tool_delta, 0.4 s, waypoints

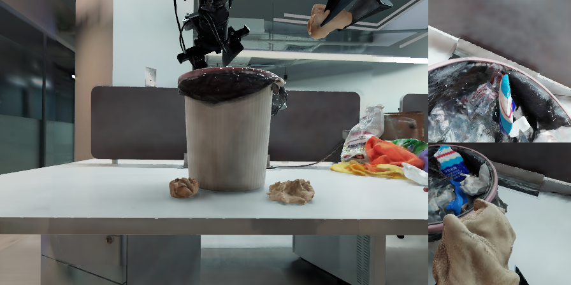R 221 -225 430, -33 48 82, 93 0 37, 42. L -2 -180 572, 1 36 93, 88 -45 17, 50. Camera 112, 0 1 100, 100 -2 0

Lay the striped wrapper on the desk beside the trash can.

R500500500500500500458 L492514526489501502499
